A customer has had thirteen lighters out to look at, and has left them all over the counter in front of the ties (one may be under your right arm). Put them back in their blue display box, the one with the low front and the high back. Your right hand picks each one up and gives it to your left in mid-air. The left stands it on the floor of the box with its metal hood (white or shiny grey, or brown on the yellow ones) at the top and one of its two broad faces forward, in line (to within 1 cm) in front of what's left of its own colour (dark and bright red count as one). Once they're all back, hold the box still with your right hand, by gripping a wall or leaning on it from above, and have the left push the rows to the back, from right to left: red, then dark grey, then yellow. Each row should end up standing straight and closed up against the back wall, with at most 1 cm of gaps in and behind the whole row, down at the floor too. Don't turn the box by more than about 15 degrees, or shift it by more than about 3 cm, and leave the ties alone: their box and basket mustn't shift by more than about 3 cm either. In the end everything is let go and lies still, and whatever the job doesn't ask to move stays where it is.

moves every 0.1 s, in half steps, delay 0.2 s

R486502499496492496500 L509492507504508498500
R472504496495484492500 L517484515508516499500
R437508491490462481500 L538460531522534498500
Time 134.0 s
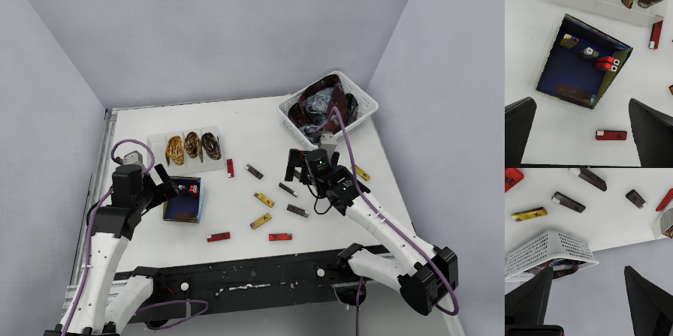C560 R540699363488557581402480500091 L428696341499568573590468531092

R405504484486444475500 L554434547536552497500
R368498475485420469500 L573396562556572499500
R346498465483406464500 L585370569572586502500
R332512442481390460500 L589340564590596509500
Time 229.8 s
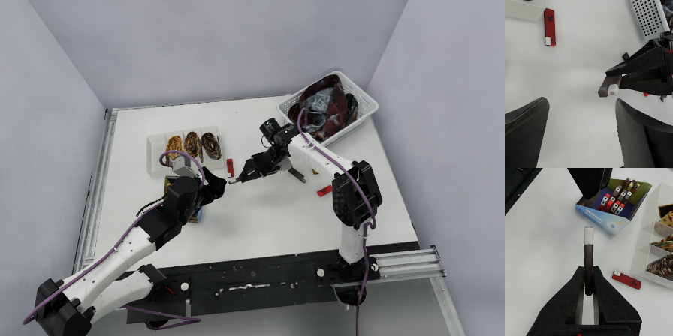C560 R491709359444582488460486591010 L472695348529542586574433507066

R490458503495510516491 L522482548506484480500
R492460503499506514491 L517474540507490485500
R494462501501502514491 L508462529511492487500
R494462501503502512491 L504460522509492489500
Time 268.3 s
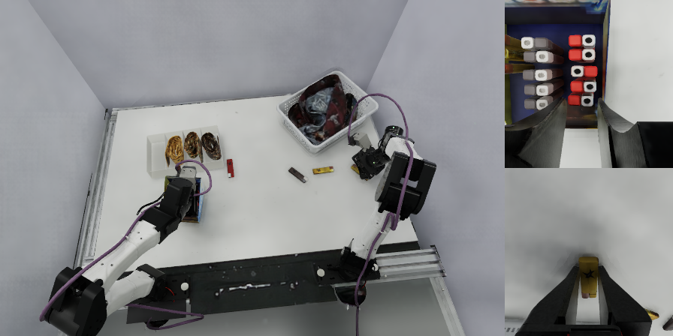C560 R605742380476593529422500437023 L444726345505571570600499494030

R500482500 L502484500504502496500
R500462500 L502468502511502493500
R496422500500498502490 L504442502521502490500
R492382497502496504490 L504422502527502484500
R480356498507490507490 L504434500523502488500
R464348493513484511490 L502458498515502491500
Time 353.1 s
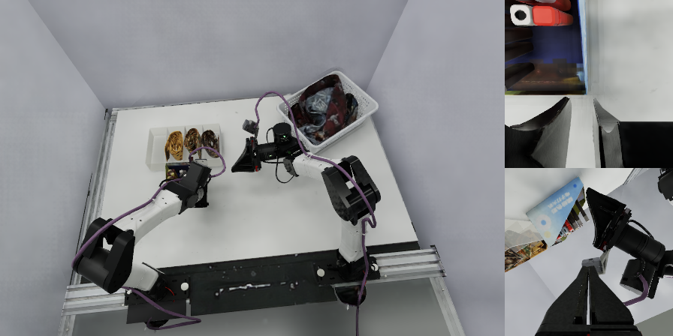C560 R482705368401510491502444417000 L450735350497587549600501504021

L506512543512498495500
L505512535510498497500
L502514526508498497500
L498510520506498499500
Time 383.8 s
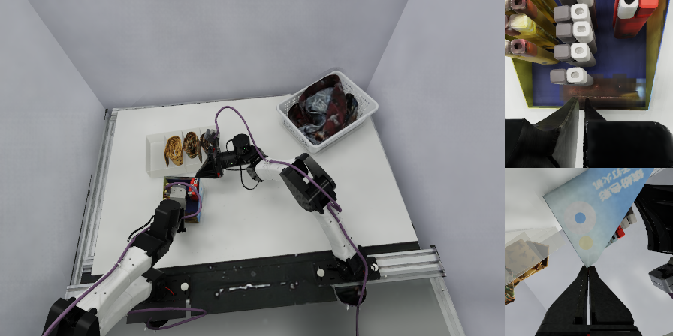C560 R449718369401507489505447415000 L432736336498567574600507496006

R506526495493500491500 L502504520
R506526495493500491500 L502500522
R507526493493500491500 L502496524508500501500
R507526493493500491500 L502494528510500501500
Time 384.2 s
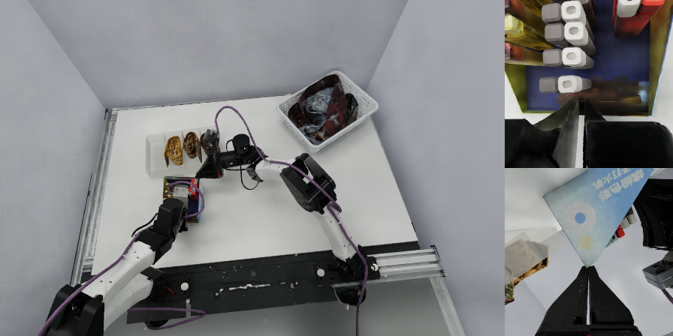C560 R449718369401507489505447415000 L433738337497569573600509495006

R507526493493500491500 L501492532512500499500
R507526493493500491500 L501488540516500499500
R507526493493500491500 L500488544516500499500
R506526495493500491500 L500486546518500500500
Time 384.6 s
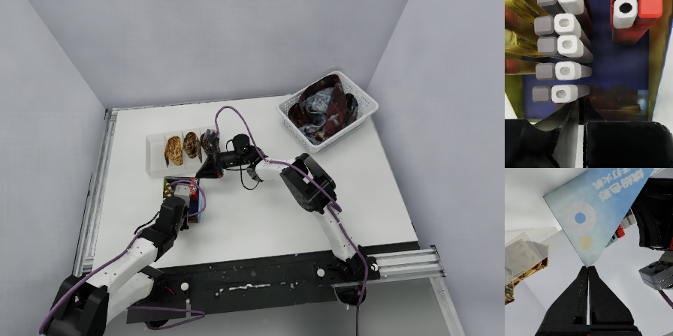C560 R449718369401507489505447415000 L433739339497568574599510495006

R507526493493500491500 L502486546518502500500
R507526493493500491500 L502482546520502500500
R506526495493500491500 L502480546520502500500
R507526493493500491500 L502480542520502500500
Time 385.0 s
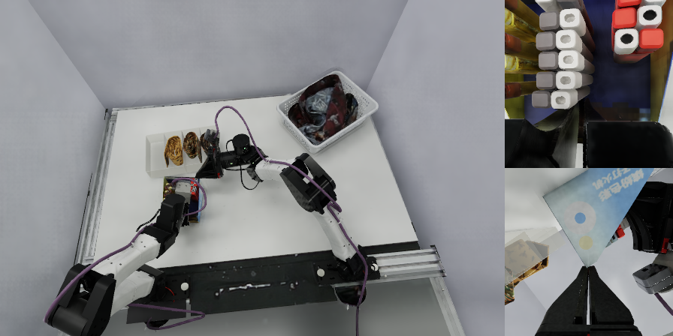C560 R449718369401507489505447415000 L433739344497565576599511495006

R507526493493500491500 L501482540518500500500
R507526493493500491500 L501482536516500499500
R506526495493500491500 L499484530514500499500
R506526495493500491500 L498482526514500499500
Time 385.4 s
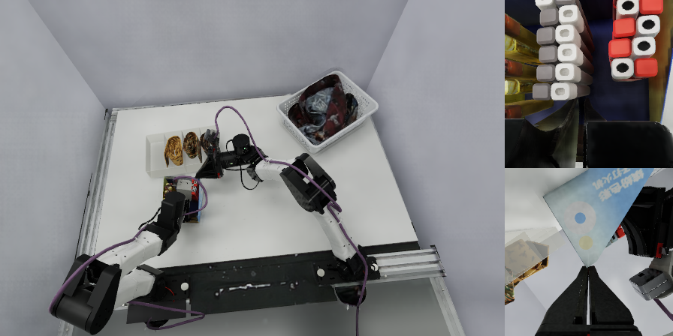C560 R449718369401507489505447415000 L434739348497561579599512494006

R507526493493500491500 L498482520512498499500
R507526493493500491500 L499486516510498499500
R507526493493500491500 L497488514508498499500
R507526493493500491500 L497490512506498499500
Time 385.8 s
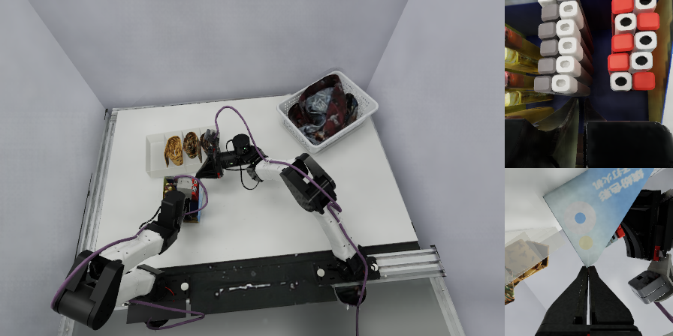C560 R449718369401507489505447415000 L434738349497559581599512495006

R507526493493500491500 L497492510506498499500
R506526495493500491500 L498494506
R507526493493500491500 L500496504
R507526493493500491500 L500496504
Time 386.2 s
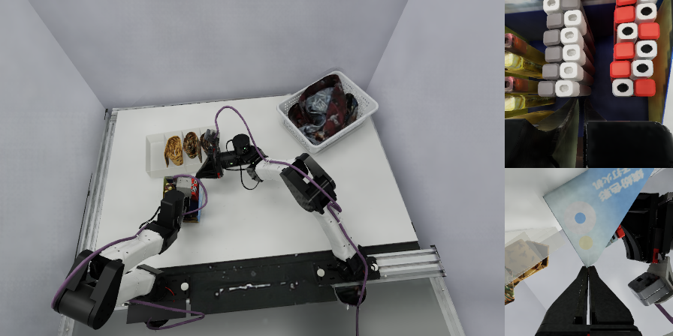C560 R449718369401507489505447415000 L434738350497557582599512495006

R507526493493500491500 L500496504
R506526495493500491500 L500496504
R507526493493500491500 L500496504
R507526493493500491500 L500496504
R507526493493500491500 L500496502
R507526493493500491500
R507526493493500491500
R507526493493500491500
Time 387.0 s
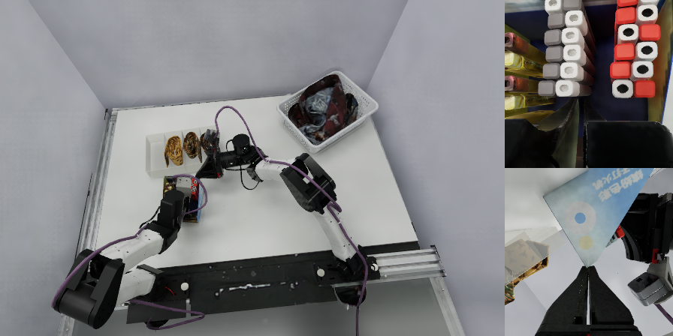C560 R449718369401507489505447415000 L433737350497557582599512496006

R507526493493500491500 L501498492498500500500
R507526493493500491500 L501498484496500498500
R507526493493500491500 L503486464492500497500
R507526493493500491500 L507474444488500497500
R507526493493500491500 L506466424486500499500
R507526493493500491500 L506472408478500502500
R507526493493500491500 L486492406472498504500
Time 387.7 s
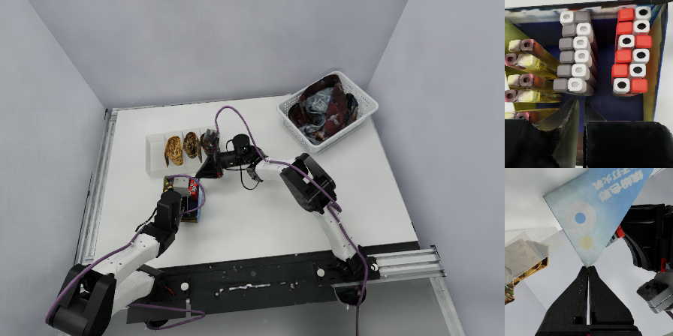C560 R449718369401507489505448415000 L434729348499551586600509496006

R507526493493500491500 L465508409466496503500
R507526493493500491500 L442536425462496503494
R507526493493500491500 L433554440460498499494
R507526493493500491500 L441560459464504495500
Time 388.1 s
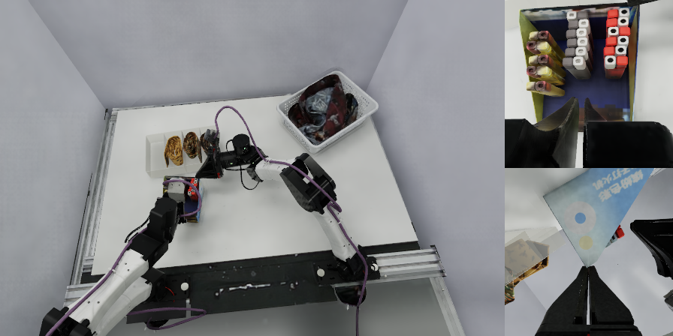C560 R449718369401507489505448415000 L432721341498551586600507498002

R507526493493500491500 L460566469466514493500
R507526493493500491500 L492564477470520494500
R507526493493500491500 L513566485472522494500
R507526493493500491500 L527562486474522494500
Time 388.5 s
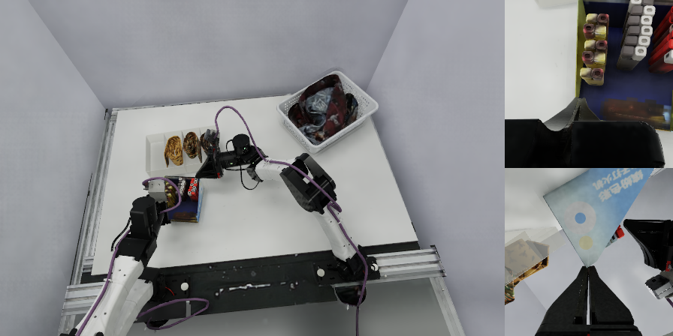C560 R449718369401507489505448415000 L419724340492556583600506506000

R507526493493500491500 L527554486478518494500
R507526493493500491500 L522542482482514495500
R507526493493500491500 L518536479484510497500
R507526493493500491500 L516534475484508497500
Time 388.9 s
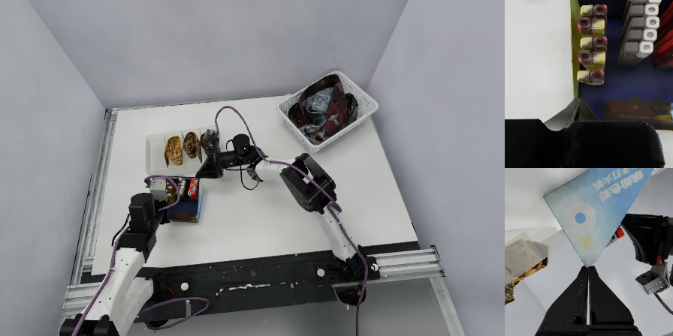C560 R449718369401507489505448415000 L420727342497560580600505500000

R507526493493500491500 L514536473484508497500
R507526493493500491500 L514538471482508497500
R507526493493500491500 L514538471482508497500
R507526493493500491500 L514536471482508497500
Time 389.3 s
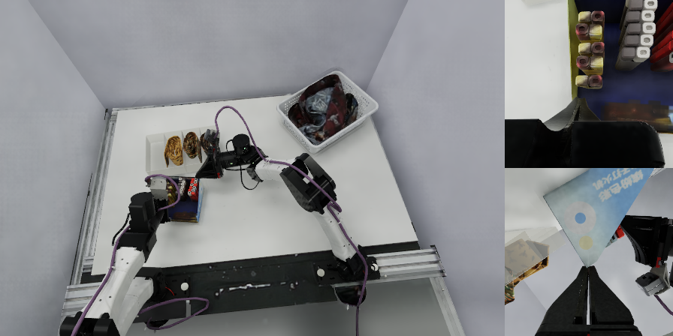C560 R449718369401507489505448415000 L421727343498559581600505499000

R507526493493500491500 L510530475484506497500
R507526493493500491500 L506522480488504499500
R507526493493500491500 L503514488492502499500
R507526493493500491500 L502506494
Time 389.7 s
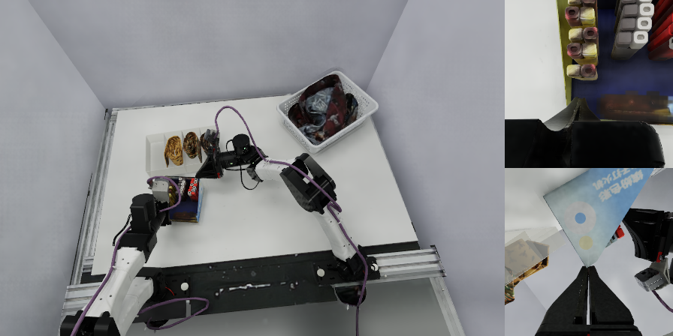C560 R449718369401507489505448415000 L422731340501564577600503496000

R507526493493500491500
R507526493493500491500
R507526493493500491500 L500496502
R507526493493500491500 L500496502
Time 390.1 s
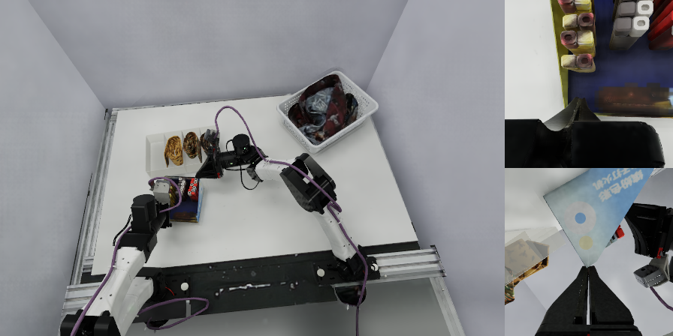C560 R449718369401507489505448415000 L422732339501566575600503496000

R507526493493500491500 L500496502
R507526493493500491500 L500496502
R507526493493500491500
R507526493493500491500
R507526493493500491500
R507526493493500491500
R507526493493500491500
R507526493493500491500 L498502504
R507526493493500491500 L499504508
R507526493493500491500 L499508514
R507526493493500491500 L500512520500498500500
R507526493493500491500 L500514526
R507526493493500491500 L501514530502498498500
R507526493493500491500 L501510534
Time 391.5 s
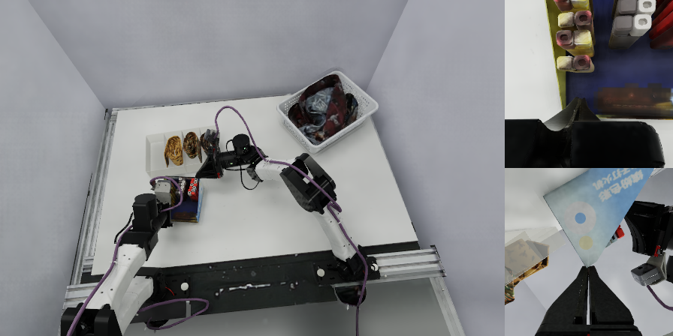C560 R449718369401507489505448415000 L422735339501568573600503495000

R507526493493500491500 L501508534506498499500
R507526493493500491500 L501500536510498499500
R507526493493500491500 L501494538514498499500
R507526493493500491500 L500484542518498498500
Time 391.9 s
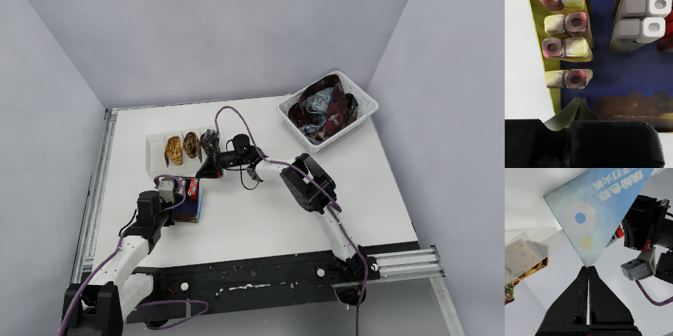C560 R449718369401507489505448415000 L422739342501571570600503495000

R507526493493500491500 L500480542520498498500
R507526493493500491500 L500476544520500498500
R507526493493500491500 L502476544520500498500
R507526493493500491500 L502476544520500500500
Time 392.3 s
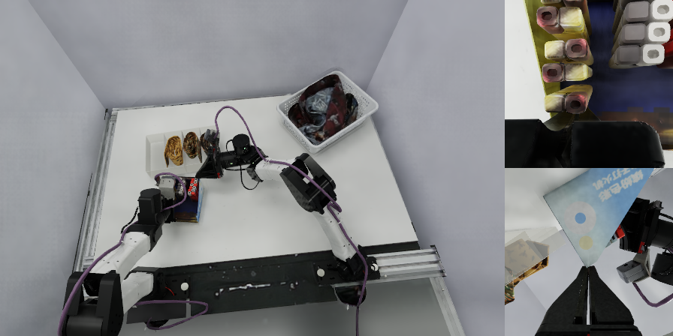C560 R449718369401507489505448415000 L423739346501567574600503495000

R507526493493500491500 L502474544522500500500
R507526493493500491500 L500470544524500500500
R507526493493500491500 L500470542522500500500
R507526493493500491500 L501472536520500500500
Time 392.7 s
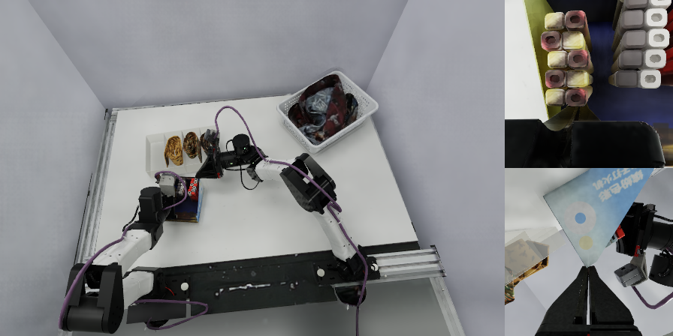C560 R449718369401507489505448415000 L423738350502563577600503495000

R507526493493500491500 L499478530516500499500
R507526493493500491500 L500480522514500499500
R507526493493500491500 L500482518512500499500
R507526493493500491500 L501484516510500499500
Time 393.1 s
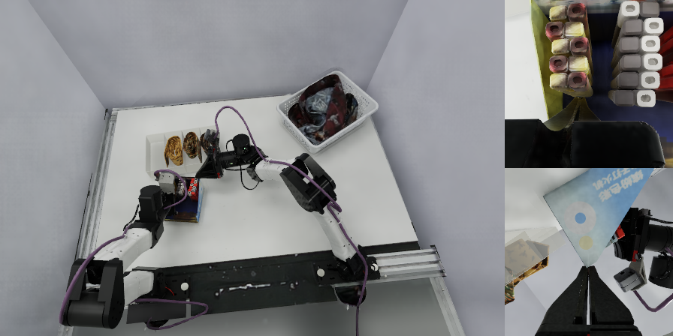C560 R449718369401507489505448415000 L423737352502559580600503495000

R507526493493500491500 L499486512508500501500
R507526493493500491500 L499488512508500501500
R507526493493500491500 L499490510506500500500
R507526493493500491500 L499492508
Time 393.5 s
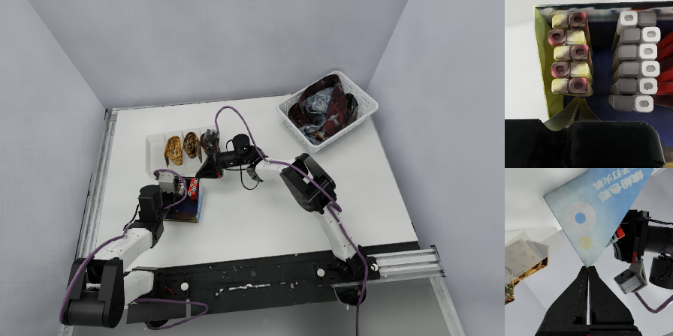C560 R449718369401507489505448415000 L423736353502558582600503495000

R507526493493500491500 L500496504
R507526493493500491500 L500496504
R507526493493500491500 L500496504
R507526493493500491500 L500496504
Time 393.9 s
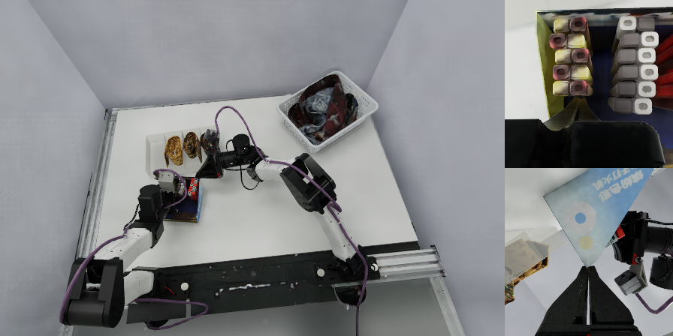C560 R449718369401507489505448415000 L423736354502557582600503495000

R507526493493500491500 L500496504
R507526493493500491500 L500496504
R507526493493500491500 L500496504
R507526493493500491500 L500496502
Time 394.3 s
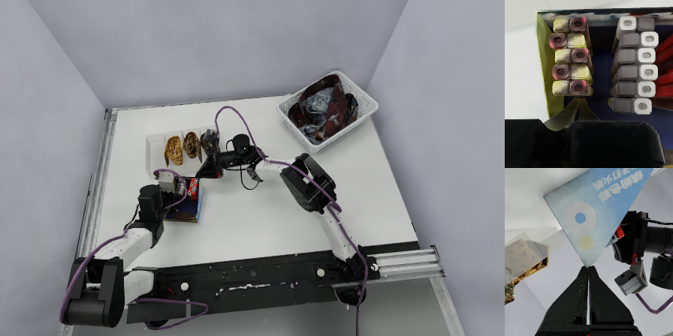C560 R449718369401507489505448415000 L423736354502557582600503495000

R507526493493500491500 L500496502
R507526493493500491500 L502496502
R507526493493500491500 L500496502
R507526493493500491500
R507526493493500491500
R507526493493500491500
R507526493493500491500
R507526493493500491500
R507526493493500491500
R507526493493500491500
R507526493493500491500 L501500492496498500500
R507526493493500491500 L499504484494498500500
R507526493493500491500 L499492466490498499500
R507526493493500491500 L499484446484498499500
R507520493493500493500 L498474426482498499500
R507514493495500494500 L497472415478498500500
